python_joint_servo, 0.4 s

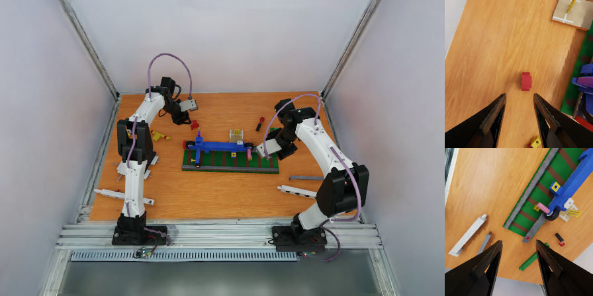R joints 14 88 79 -74 -7 -107, 283 -213 167, 8 16 -98, 84 51 15, 52. L joints -9 138 124 -58 24 61, 522 156 77, 20 -44 -87, -95 -30 -7, 43. Camera -173 -9 944, 52 0 -85, 0 -100 0
right.servo_j([0.238, 1.541, 1.387, -1.285, -0.128, -1.874])
right.gripper.move(0.052)
left.servo_j([-0.149, 2.415, 2.166, -1.013, 0.418, 1.067])
left.gripper.move(0.043)

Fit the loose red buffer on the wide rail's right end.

right.servo_j([0.187, 1.492, 1.305, -1.351, -0.021, -1.961])
left.servo_j([-0.152, 2.419, 2.171, -1.052, 0.457, 1.087])
left.gripper.move(0.042)
